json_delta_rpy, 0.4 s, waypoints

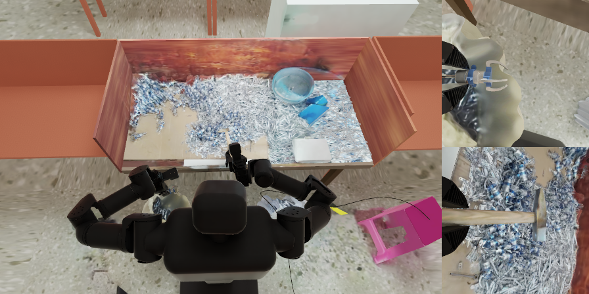R 463 -74 112, 79 14 -59, 23 -97 7, 22. L 336 280 -82, 5 -18 -98, -95 -30 1, 18. Camera -160 10 1251, 50 -2 -87, -3 -100 1

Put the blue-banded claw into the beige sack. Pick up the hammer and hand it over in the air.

{"right": {"position": {"x": -9.1, "y": 35.3, "z": -5.0}, "rotation": {"roll": 2.1, "pitch": -4.8, "yaw": -4.3}, "grip": 0.00}, "left": {"position": {"x": -8.9, "y": 40.3, "z": -50.0}, "rotation": {"roll": 0.2, "pitch": 0.3, "yaw": 0.8}, "grip": 0.00}}
